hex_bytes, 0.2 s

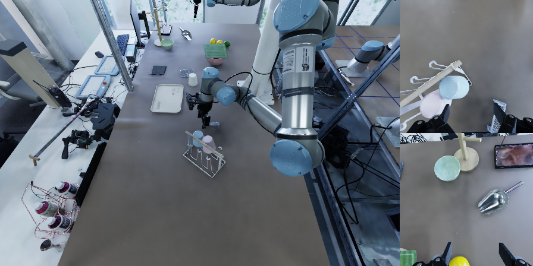R -48 759 1894, -15 99 -6, 6 7 100, 88. L 3 819 659, -14 98 -15, -26 11 96, 88. Camera 1004, -1 81 58, 100 1 0

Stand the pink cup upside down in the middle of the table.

80080080080080080000078062079E7FD7D6832001
